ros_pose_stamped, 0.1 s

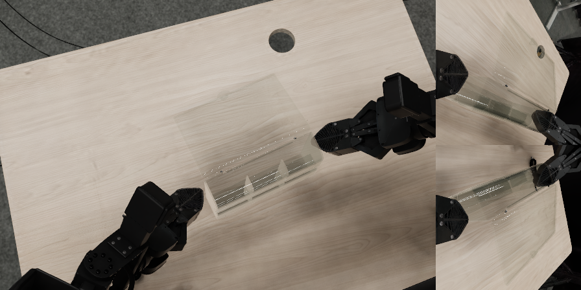R 350 -159 101, 18 72 -67, 96 -28 -4, 0. L 312 60 101, 41 -63 -66, -81 -58 4, 0. Camera 156 66 956, 26 -7 -96, -27 -96 0
right_pose: {position: {x: 0.3500, y: -0.1590, z: 0.1009}, orientation: {x: -0.736, y: -0.541, z: -0.313, w: 0.261}}
right_gripper: {position: 0.0000}
left_pose: {position: {x: 0.3121, y: 0.0604, z: 0.1010}, orientation: {x: 0.814, y: -0.409, z: 0.357, w: 0.205}}
left_gripper: {position: 0.0000}

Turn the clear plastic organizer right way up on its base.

right_pose: {position: {x: 0.3340, y: -0.1390, z: 0.1085}, orientation: {x: -0.702, y: -0.568, z: -0.361, w: 0.235}}
left_pose: {position: {x: 0.3045, y: 0.0606, z: 0.1088}, orientation: {x: 0.770, y: -0.468, z: 0.391, w: 0.187}}
